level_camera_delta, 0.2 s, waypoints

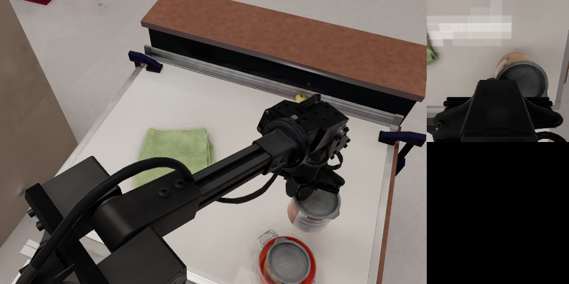R 122 462 243, 1 100 1, 93 0 -38, 8. Camera 607, 0 82 58, 100 0 0

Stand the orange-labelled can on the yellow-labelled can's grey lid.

R490490470499499501492
